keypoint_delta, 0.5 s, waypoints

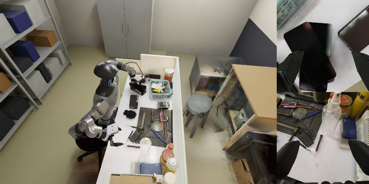R -98 786 395, 80 59 16, 18 3 -98, 82. L -14 926 943, 32 90 -31, -71 1 -70, 81. Camera 1002, 0 73 69, 100 0 0

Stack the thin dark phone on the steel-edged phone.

R500500500 L501496520525501501496503537
